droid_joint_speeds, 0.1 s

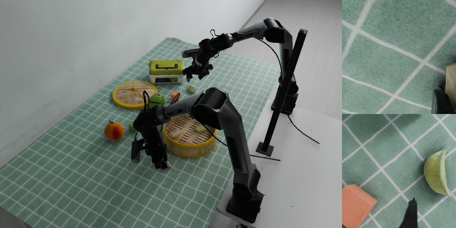R joints 27 110 -81 -27 58 80, 404 -184 95, 32 -26 -91, -64 -77 -1, 56. L joints 1 111 -69 -10 65 -24, 306 277 17, -23 -14 -96, 51 -86 0, 25. Camera -41 859 840, 36 -67 -65, -88 -48 1

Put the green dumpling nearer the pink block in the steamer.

[-0.08, 0.10, 0.15, -0.05, -0.29, -0.03, 0.43, 0.02, -0.36, 0.16, -0.03, -0.07, -0.02, 0.81]
